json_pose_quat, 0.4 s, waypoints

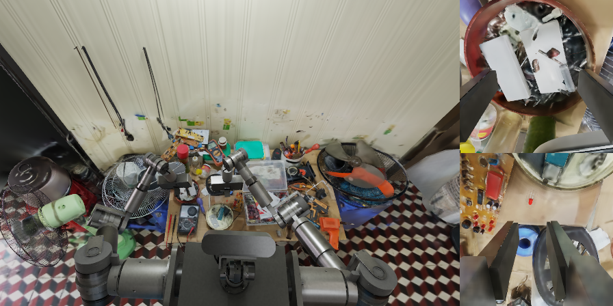R 458 32 131, 0 0 -100, -11 99 0, 18. L 483 275 104, 14 -12 -98, -8 99 -13, 56. Camera -84 26 1330, 55 0 -83, 4 -100 3
{"right": {"position": [0.458, 0.032, 0.131], "rotation": [0.002, -0.056, 0.998, 0.001], "gripper": 0.018}, "left": {"position": [0.483, 0.275, 0.104], "rotation": [0.065, -0.046, 0.995, -0.061], "gripper": 0.056}}

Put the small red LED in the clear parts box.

{"right": {"position": [0.456, 0.029, 0.044], "rotation": [0.000, -0.040, 0.999, 0.001], "gripper": 0.019}}
